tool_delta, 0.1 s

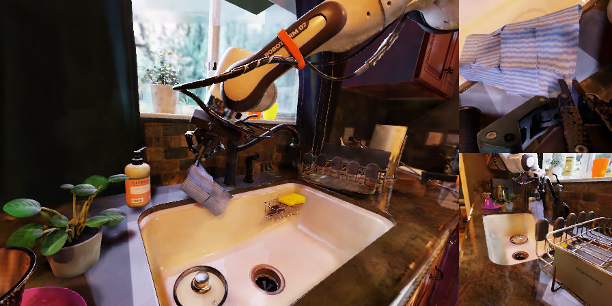R -96 154 584, -34 92 19, -94 -33 -9, 9. Camera 281, 1 20 98, 100 -7 0

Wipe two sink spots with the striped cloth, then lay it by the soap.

R486520555501499500492
